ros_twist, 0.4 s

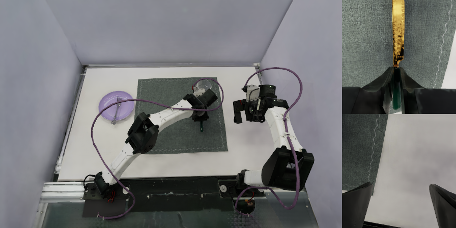R 302 -344 141, 47 10 -87, 20 -98 -1, 91. L 340 -146 57, 42 -23 -88, -3 -97 24, 11. Camera -156 27 953, 51 -2 -86, -2 -100 1

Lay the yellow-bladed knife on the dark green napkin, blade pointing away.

right_twist: {linear: {x: 0.000, y: 0.000, z: 0.000}, angular: {x: 0.00, y: 0.00, z: 0.00}}
right_gripper: {position: 0.091}
left_twist: {linear: {x: -0.007, y: -0.037, z: -0.038}, angular: {x: -0.01, y: -0.02, z: -0.02}}
left_gripper: {position: 0.000}
